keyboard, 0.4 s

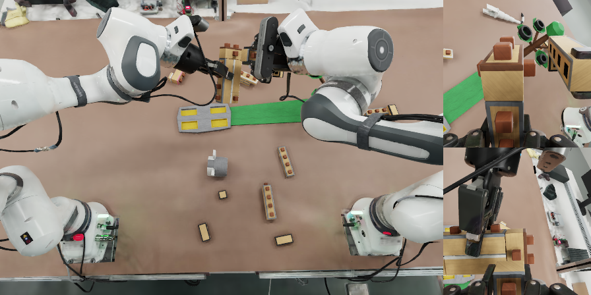R 68 585 484, -56 65 51, 9 -56 82, 32. L 6 658 471, 73 68 7, 61 -60 -52, 31. Camera 1032, -1 94 35, 100 1 0

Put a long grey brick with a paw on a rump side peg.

R> r1 x31 L> x31
